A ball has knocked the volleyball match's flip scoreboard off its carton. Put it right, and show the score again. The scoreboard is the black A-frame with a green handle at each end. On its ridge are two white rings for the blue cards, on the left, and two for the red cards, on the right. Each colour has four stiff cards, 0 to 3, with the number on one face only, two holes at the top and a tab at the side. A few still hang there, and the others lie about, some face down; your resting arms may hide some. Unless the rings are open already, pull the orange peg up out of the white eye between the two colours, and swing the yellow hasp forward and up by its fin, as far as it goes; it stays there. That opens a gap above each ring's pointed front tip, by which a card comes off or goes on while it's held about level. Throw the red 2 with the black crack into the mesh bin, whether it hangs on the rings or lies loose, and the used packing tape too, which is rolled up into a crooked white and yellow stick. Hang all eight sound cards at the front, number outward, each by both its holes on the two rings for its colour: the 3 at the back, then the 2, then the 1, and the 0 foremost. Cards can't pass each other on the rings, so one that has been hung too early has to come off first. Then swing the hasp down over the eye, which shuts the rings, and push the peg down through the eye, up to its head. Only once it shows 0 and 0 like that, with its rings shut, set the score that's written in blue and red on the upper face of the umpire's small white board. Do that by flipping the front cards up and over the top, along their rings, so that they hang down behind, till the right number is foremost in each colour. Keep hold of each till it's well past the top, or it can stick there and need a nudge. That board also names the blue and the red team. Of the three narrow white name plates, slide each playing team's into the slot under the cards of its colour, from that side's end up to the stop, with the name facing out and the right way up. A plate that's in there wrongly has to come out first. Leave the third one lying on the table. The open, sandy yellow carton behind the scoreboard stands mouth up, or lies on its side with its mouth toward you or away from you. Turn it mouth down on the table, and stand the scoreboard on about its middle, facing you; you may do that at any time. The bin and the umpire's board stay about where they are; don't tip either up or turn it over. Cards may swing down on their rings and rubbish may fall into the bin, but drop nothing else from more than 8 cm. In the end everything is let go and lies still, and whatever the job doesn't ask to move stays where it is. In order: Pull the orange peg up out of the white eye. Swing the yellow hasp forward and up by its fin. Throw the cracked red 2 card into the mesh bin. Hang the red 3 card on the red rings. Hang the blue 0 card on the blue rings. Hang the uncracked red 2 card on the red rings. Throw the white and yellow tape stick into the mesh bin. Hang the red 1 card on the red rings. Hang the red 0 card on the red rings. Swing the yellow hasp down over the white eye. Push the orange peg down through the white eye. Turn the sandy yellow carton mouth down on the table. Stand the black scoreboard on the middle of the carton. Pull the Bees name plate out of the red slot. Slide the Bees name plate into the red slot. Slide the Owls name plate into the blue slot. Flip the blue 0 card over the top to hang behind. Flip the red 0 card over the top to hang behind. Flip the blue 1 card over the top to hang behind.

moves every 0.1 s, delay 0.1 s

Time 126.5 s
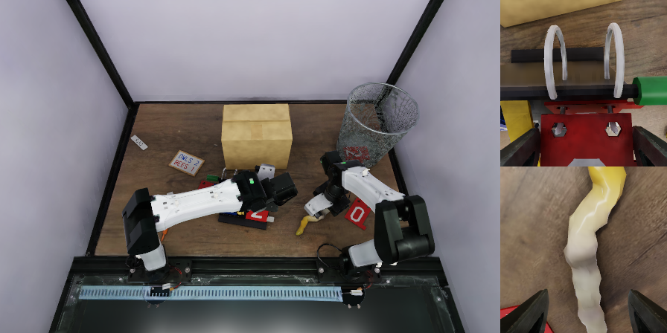C559 R564734345499600500444499583058 L505702344509587548598502480075

hold
hold
hold
hold
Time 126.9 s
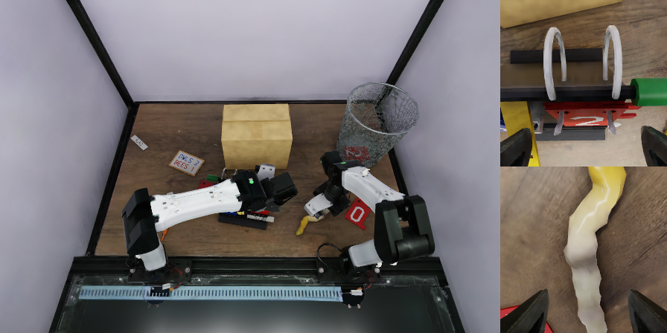C559 R564734345499600500444499583058 L505702344509587549598501480076

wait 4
R501506500
R502512500
R502512500
R502515497
R502517494
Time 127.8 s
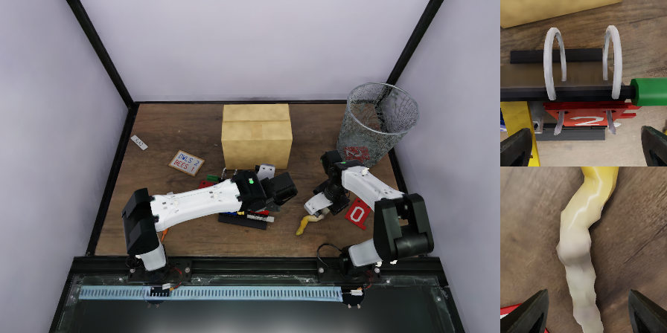C559 R564735347498600502444497583058 L505702344509587548598501480076

R503518492
R503518491
R503517492
R502516492
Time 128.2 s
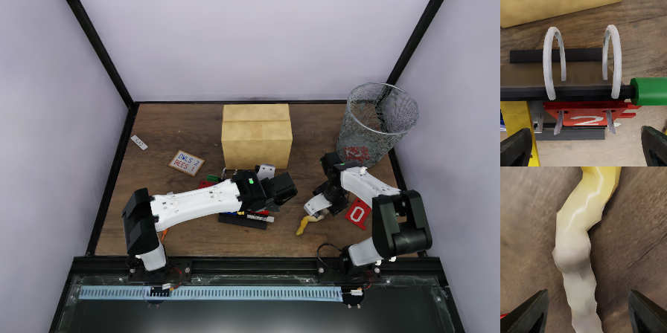C559 R565738347498600502445498583058 L505702344509587548598501480076

R503517492
R502514491
R502511491
R502508491498498500500
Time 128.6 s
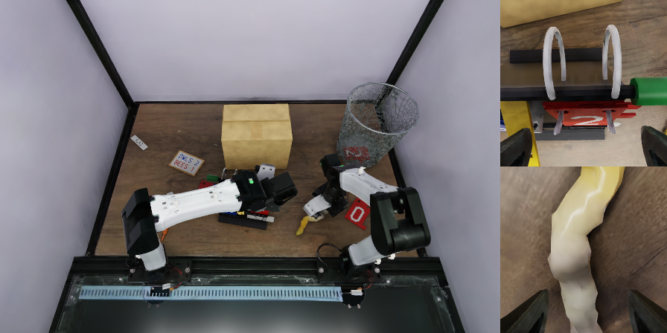C559 R565740347498600502445498584058 L505702344509587548598501480076

R502507490497498500500
R502507490497498500500
R502507489497498499500
R501506491497498499500
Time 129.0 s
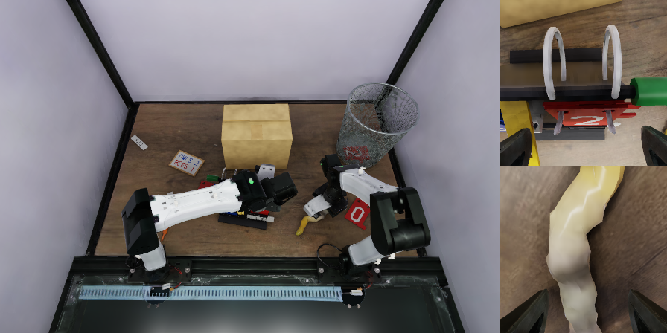C559 R565741347498600502445498583058 L505702344509587548598501480076

R501504494
R500502498
hold
hold
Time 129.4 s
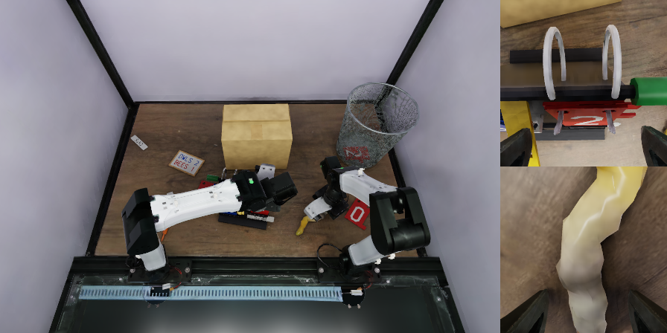C559 R565742346499600500444499583058 L505702344509587548598501480076

hold
R500502499
R500502499500500500460
R500501500500500500460
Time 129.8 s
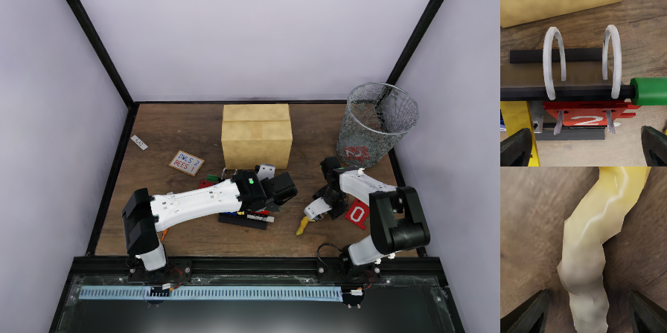C559 R566743345499600500444499583050 L505702344509587548598501480076

R500500501500500500460
R500500499500500500476
R500500500500500500477
R500500499500500500477
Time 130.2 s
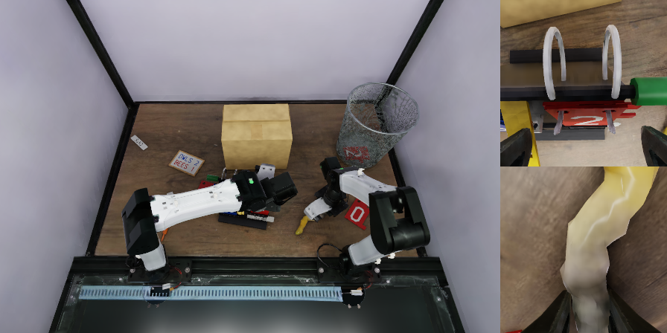C559 R565743346499600500444499583025 L505702344509587548598501480076

R500491499
R500482500
R500474500
R500466502
R499470505
R500479503
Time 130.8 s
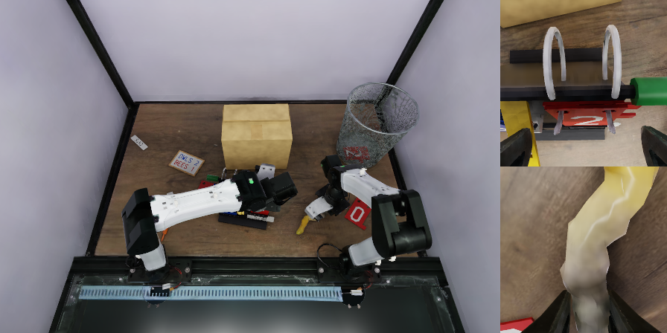C559 R565737345499600500444500583025 L505702344509587548598501480076

R500487501
R500490503
R500490505
R499490506
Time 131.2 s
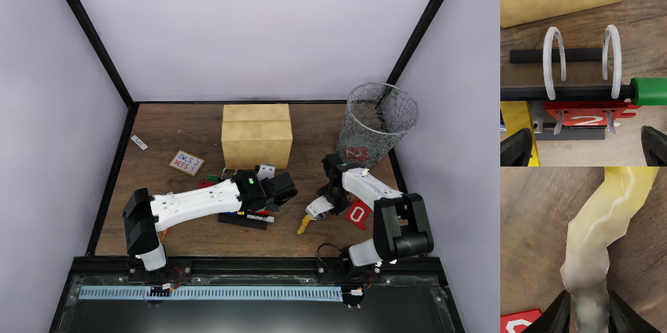C559 R566736344499600498443501582025 L505702344509587548598501480076

R499491506
R500494505
R500497502
hold
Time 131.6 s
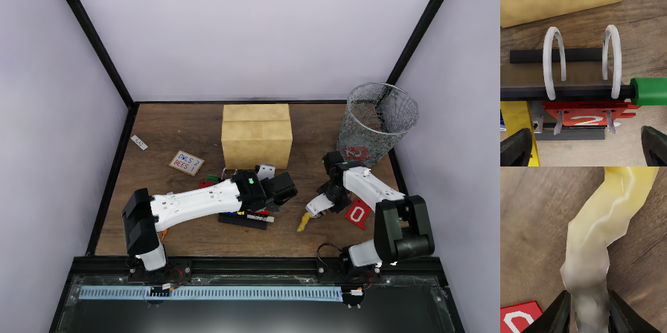C559 R565734345499600500443499582025 L505702344509587548598501480076

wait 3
R503490505502505502490 L494494491
R505480509503509505490 L488487482501500500500
R508470512505514507490 L475484476503501500500
R507466512505516509490 L463485472504501501500
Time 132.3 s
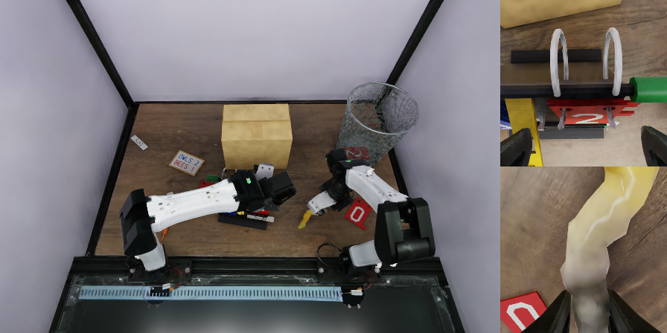C559 R568731348498600503447496585025 L504700342511587549598498480076

R504469508504515510490 L458490474505501503500
R503471506502515510490 L455495483506500503500
R502473506502514511490 L454501490507500503500
R502472507502515512490 L450506494508500503500
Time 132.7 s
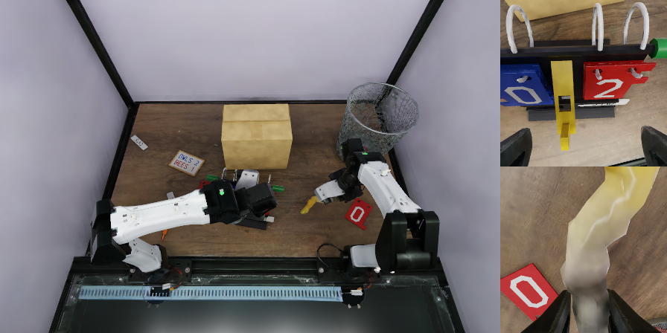C559 R571720352493599511460487591025 L492695335515584551597496478076

R500478506502512510490 L463504497508500503500
R500477506502512510490 L466505502508501502500
R500476507503512511490 L467509506508502502500
R503471510504514512490 L460516508508502504500
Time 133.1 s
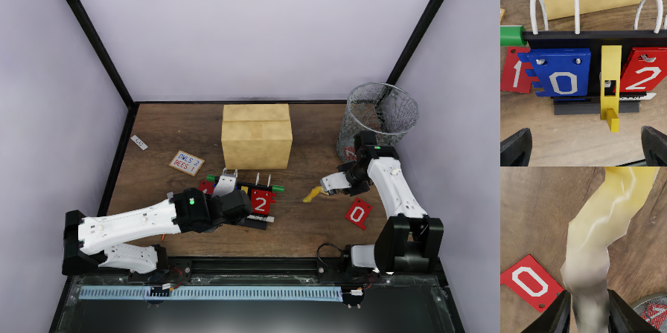C559 R574712354488598516471482594025 L479695333517581556597495478076

R501476508504512511490 L468511508508502503500
R499476509504512511490 L471511513508502503500
R499475508504512512490 L472517516507503504500
R502471512505514513490 L466523519507502505500
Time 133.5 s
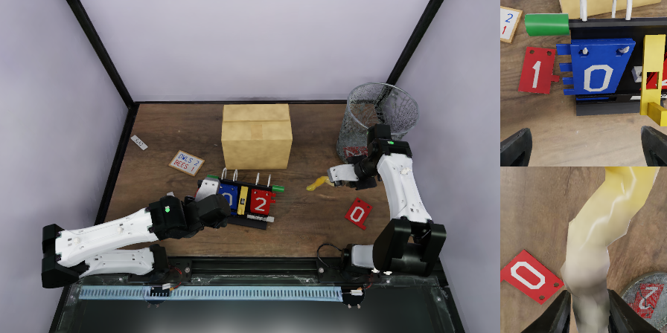C559 R577704357483596522484476596025 L467699334518578560597495477076

R501475511504512511490 L474518515506503504500
R500476511504512512490 L480518515504506503500
R499476511503512512490 L482521517503507503500
R502473513504514513490 L477527521502507504500
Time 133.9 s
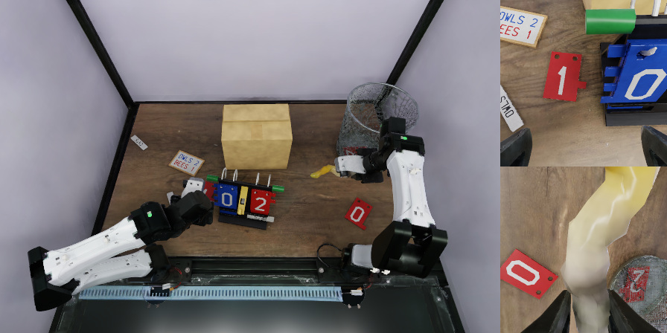C559 R580695360480593530496469595025 L456704339516575564598498479076

R501478512503512512490 L484521516502508503500
R501480512503512513490 L491520520502510502505
R501479513502512514490 L495522525501512501505
R503474516504513515490 L492528531500511501500
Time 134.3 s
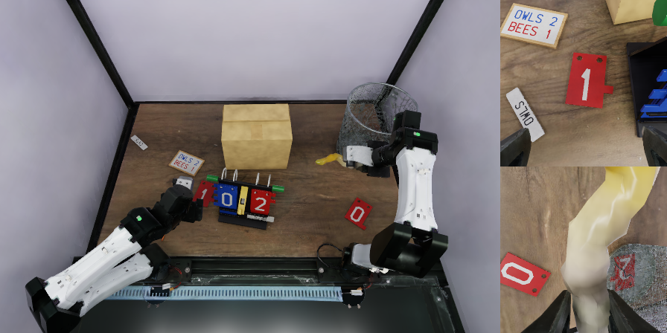C559 R583686362478590538511464593025 L446712346514574566598499480081

R501479515503511513490 L497522526501511501500
R501479515503511513490 L508520529502514500500
R501478515503512514490 L513520534502514499500
R505473518505513515490 L511524541502512499500
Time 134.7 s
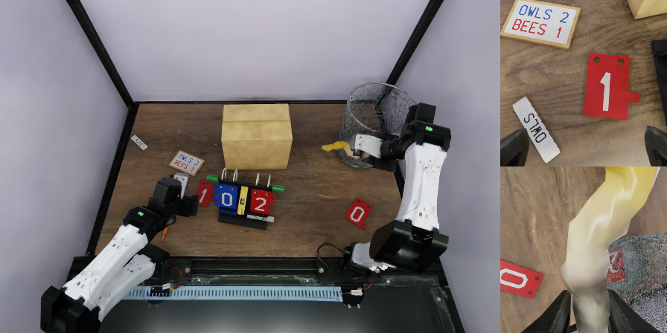C559 R585678366476586545524461589025 L442719353516575564597500475081

R503479515504511513490 L508520535502509499500
R503478516504511514490 L518516535504510498500
R502476517505512514490 L525512536506510497500
R506470520506514515490 L528516542505508498500
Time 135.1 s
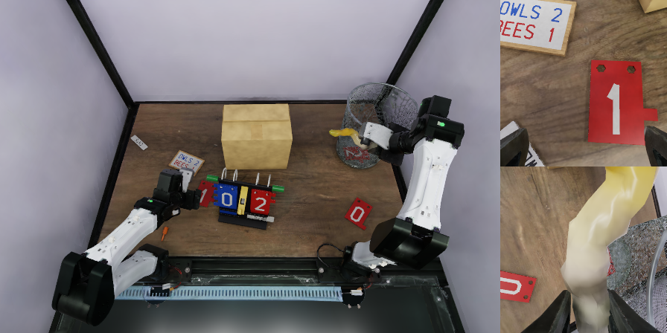C559 R588671368475582551535458584025 L442727361517577561596501472081

R503478517505510513490 L523511533505507498500
R504476519505511515490 L528504531506506498500
R506473522505513517490 L537493533509506497500
R507472523506513516490 L537495531508506498500
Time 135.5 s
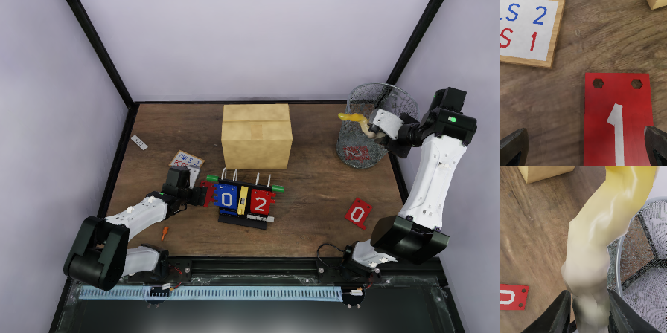C559 R591661372476577559549457576025 L448734369520578559595501467081

R508469527507513518490 L527498522505503498500
R508469529508513519490 L513496515504500498500
R508471529507512518490 L508493512504499498500
R509473533508512520490 L508494511504500498500
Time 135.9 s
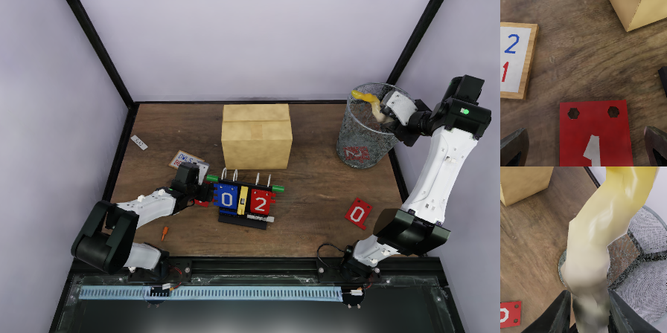C559 R595652378476570568563458565025 L453735372522577560594501465081

R510472538509511522490 L508495510503500499500
R509476535509509519490 L508496509503500499500
R512477542510509521490 L507497507
R512479545511509523490 L505499504
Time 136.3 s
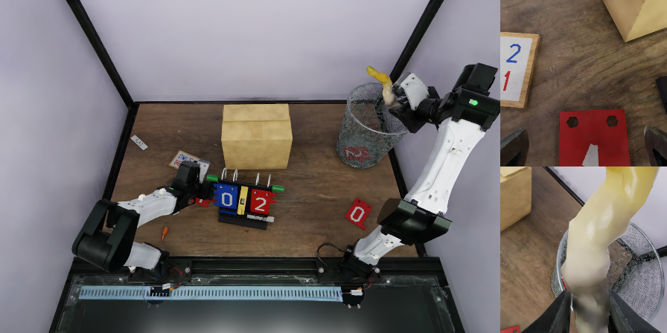C559 R598646384475563573574464557025 L454734373522575562594501465081

R510480540511507519490 L501500502
R512484545511507521490
R513485548512507523490
R511487541511505519490
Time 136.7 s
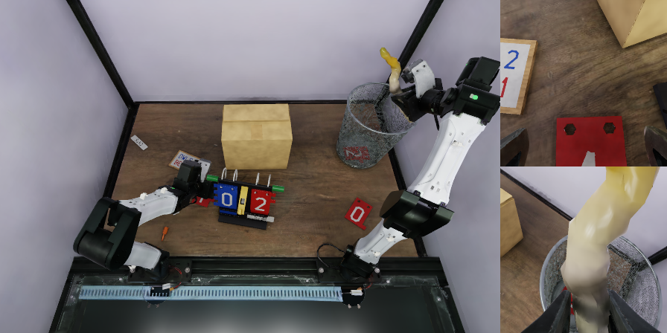C559 R602643394472553580585476546025 L455733374523575563594501465081

R513494544510505521490
R515502546509504524490
R515517546508503524490
R515530544507503522490
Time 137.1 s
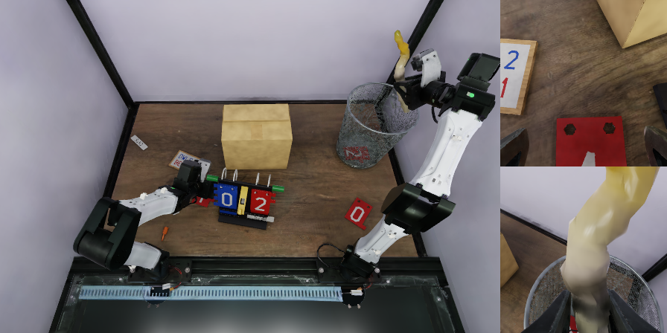C559 R606643404469543585592489539025 L455733374523575563594501465081

R510524532507501516490
R506520523508500509490
R502515516509499504490
R501520511508498503490
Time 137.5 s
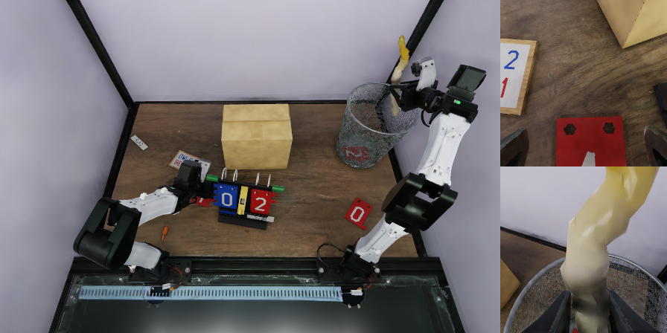C559 R609654410467539586593501536025 L455733374523575563594501465081

R499516507508498502490
R497500504509498500490
R496493503510498499490
R496492502509498499490
